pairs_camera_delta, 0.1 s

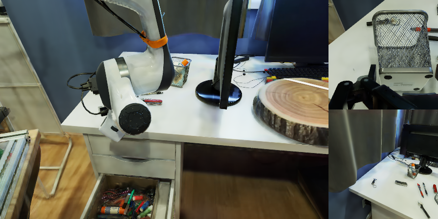R -156 -15 783, -28 -10 95, 95 -19 26, 88. Camera 478, -2 -83 -56

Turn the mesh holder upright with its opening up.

position x=-3 y=+0 z=-2 rotation rx=-0.4 ry=-0.4 rz=-0.3 grip=+1
